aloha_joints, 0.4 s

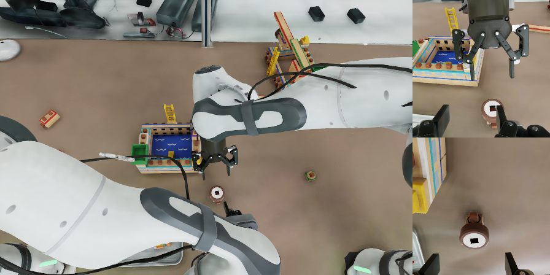R joints 34 34 20 -99 10 109 39, 276 -34 114, -49 -10 -86, 19 -98 1, 77. L joints -51 36 -51 -109 72 88 -139, 159 -26 185, 77 16 -61, 16 -99 -6, 58. Camera 11 -1 904, 45 0 -89, 2 -100 1
[-0.893, 0.629, -0.888, -1.908, 1.255, 1.540, -2.420, 0.66, 0.596, 0.601, 0.357, -1.724, 0.169, 1.900, 0.676, 0.88]

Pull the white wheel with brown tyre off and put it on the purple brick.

[-1.192, 0.970, -0.683, -1.663, 1.424, 1.418, -2.628, 0.66, 0.595, 0.610, 0.357, -1.715, 0.170, 1.900, 0.674, 0.89]
